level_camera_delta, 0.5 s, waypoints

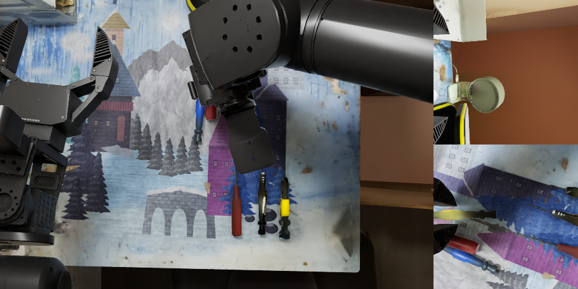R -51 815 83, 0 100 0, -95 0 -32, 23. L -242 629 151, 12 26 96, 99 -1 -12, 94. Camera 853, -9 100 -1, 100 9 0

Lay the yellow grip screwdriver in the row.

R500520499500500500501
